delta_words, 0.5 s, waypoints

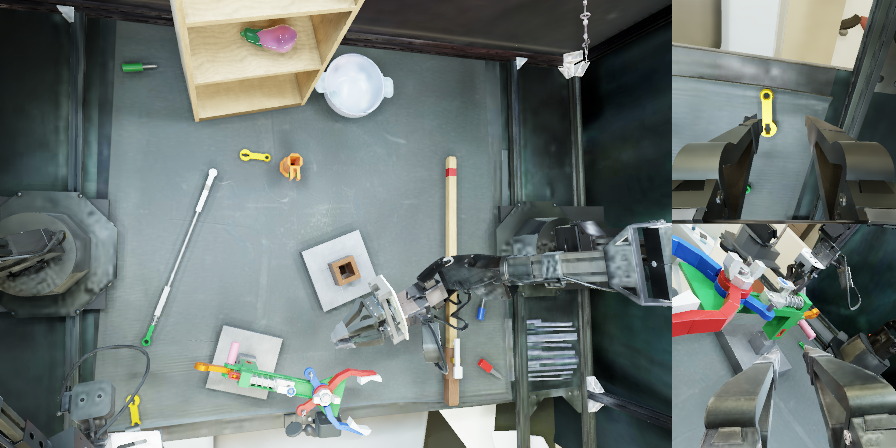R 192 710 -137, -86 9 -50, -44 -64 63, 18. L -147 783 -287, -2 100 0, -99 -2 -16, 35. Camera 850, 25 96 7, 97 -26 0

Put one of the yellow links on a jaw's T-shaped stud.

R right 2 down 7 near 1 tipright 1 close 1 L right 18 down 49 away 16 ccw 1 close 1
